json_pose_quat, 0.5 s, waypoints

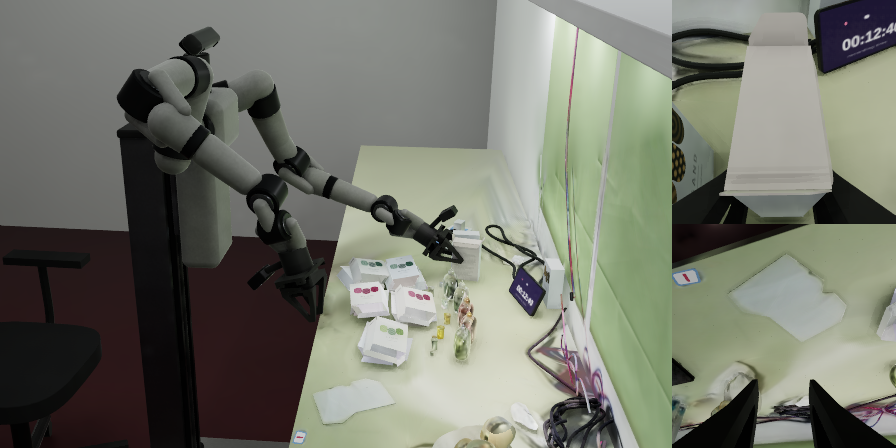R 305 -431 188, 32 -9 -94, 28 96 0, 32. L 625 189 61, 86 -22 -47, -24 -97 0, 36. Camera 471 -1756 857, -9 94 -34, 100 9 0
{"right": {"position": [0.305, -0.431, 0.188], "rotation": [0.167, 0.138, 0.976, -0.022], "gripper": 0.032}, "left": {"position": [0.625, 0.189, 0.061], "rotation": [0.064, 0.851, -0.105, 0.510], "gripper": 0.036}}

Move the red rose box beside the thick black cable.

{"right": {"rotation": [0.168, 0.138, 0.976, -0.024], "gripper": 0.031}, "left": {"position": [0.625, 0.190, 0.061], "rotation": [0.064, 0.853, -0.106, 0.508], "gripper": 0.052}}
